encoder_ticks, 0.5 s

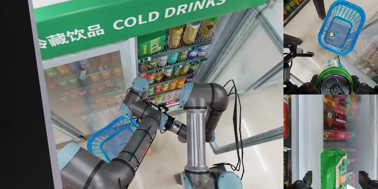R joints 74 -14 125 -291 -32 0, 493 -74 15, 74 67 0, -67 74 0, 88. L joints 45 -61 98 -126 -90 3, 530 -42 55, 0 -1 -100, 74 67 -1, 67. Camera 160 63 1302, 32 -10 -94, -28 -96 0
2885,1892,3476,-1267,1689,2046,88,2556,1350,3158,611,1020,2082,67

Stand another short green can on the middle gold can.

2982,1860,3404,-1165,1592,2047,74,2556,1350,3158,611,1020,2083,45
